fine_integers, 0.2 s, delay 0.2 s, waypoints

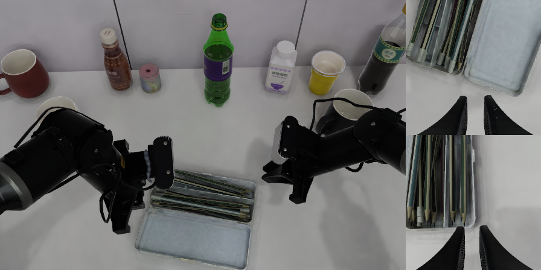R 333 -117 78, 12 63 -77, 98 -22 -2, 11. L 262 118 124, 8 -16 -98, -99 -10 -7, 13. Camera 5 1 713, 55 1 -84, 0 -100 -1
33290,-11689,7759,-20343,-16158,-7152,1125,26230,11760,12434,22703,-20594,2607,1323

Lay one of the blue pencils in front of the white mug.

34036,-10444,6214,-19963,-16368,-7366,1010,25416,8107,10080,20422,-22574,1612,1253
